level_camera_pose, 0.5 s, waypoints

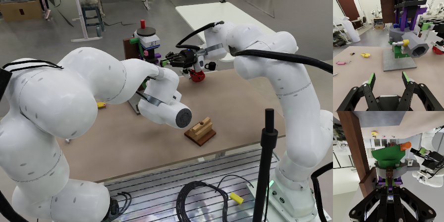R -16 609 1049, -87 -2 -48, 48 0 -87, 13. L -83 697 851, -41 45 80, 90 3 44, 85. Camera 834, 0 66 75, 100 0 0
R496652512413498452548500413013 L479674463459545580590503544085

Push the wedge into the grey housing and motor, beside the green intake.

R496654512413498452548500413003
